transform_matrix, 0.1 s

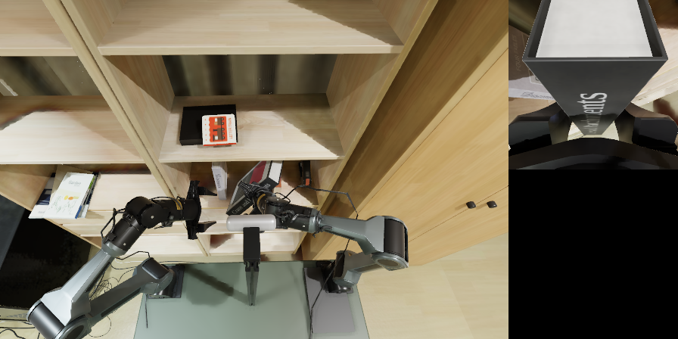R 230 -26 216, 66 18 -73, -33 -80 -50, 42. L 159 116 244, 36 -57 -73, -89 3 -46, 77. Camera -155 0 917, 56 -2 -83, -3 -100 1
right matrix: 0.669 -0.332 0.665 0.230 -0.572 -0.802 0.175 -0.026 0.475 -0.497 -0.726 0.216; gripper: 0.042
left matrix: -0.289 -0.886 0.364 0.159 -0.819 0.032 -0.573 0.116 0.496 -0.463 -0.735 0.244; gripper: 0.077

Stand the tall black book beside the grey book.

right matrix: 0.666 -0.493 0.560 0.190 -0.713 -0.642 0.283 -0.019 0.220 -0.587 -0.779 0.221; gripper: 0.028
left matrix: -0.289 -0.885 0.364 0.159 -0.820 0.033 -0.571 0.117 0.494 -0.464 -0.735 0.244
